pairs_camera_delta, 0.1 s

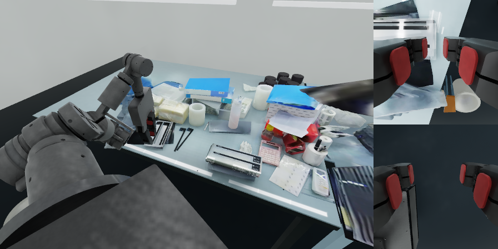R 487 828 394, 13 71 69, 64 47 -61, 106. L -202 78 1003, 4 73 68, -22 67 -71, 52. Base. Head 50 39. Camera 769, 0 -79 -61

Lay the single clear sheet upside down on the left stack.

R: position x=+0 y=+0 z=+0 | L: position x=-5 y=-19 z=-31 rotation rx=+2.6 ry=+0.1 rz=-0.1 grip=+34 | base forward=+0 left=+0 turn_left=+0.0 | head pan=-0.1 tilt=+0.0
